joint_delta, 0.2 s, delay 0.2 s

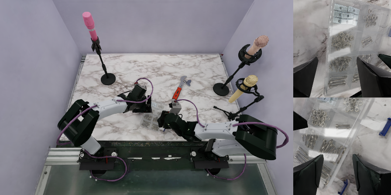R joints 62 78 21 16 28 51, 196 -58 34, 73 36 -59, 15 -92 -37, 49. L joints -41 94 51 -13 5 -36, 257 42 40, 37 -42 -83, -19 -91 38, 68. Camera -118 45 840, 50 -1 -86, -1 -100 1

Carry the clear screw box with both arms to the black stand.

R506552529517510507499 L484510511497487489484
